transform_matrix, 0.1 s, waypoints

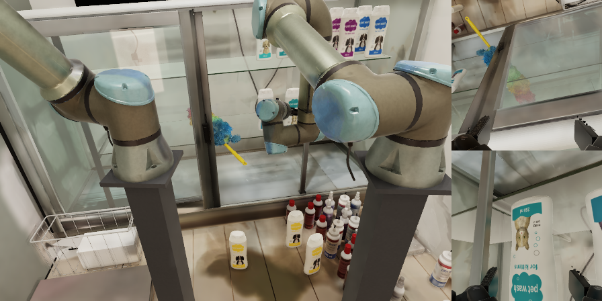R 601 -106 596, 88 -31 -35, 34 94 1, 74. L 374 364 1096, 46 0 -89, 1 100 1, 88. Camera -566 2 1048, 86 14 -48, 12 -99 -6
right matrix: -0.329 0.338 0.882 0.601 0.126 0.941 -0.314 -0.106 -0.936 0.008 -0.353 0.596; gripper: 0.074
left matrix: -0.889 0.006 0.457 0.374 0.008 1.000 0.003 0.364 -0.457 0.007 -0.889 1.096; gripper: 0.088

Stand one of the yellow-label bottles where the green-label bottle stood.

right matrix: -0.451 0.382 0.807 0.545 0.257 0.921 -0.292 -0.114 -0.854 0.076 -0.514 0.492
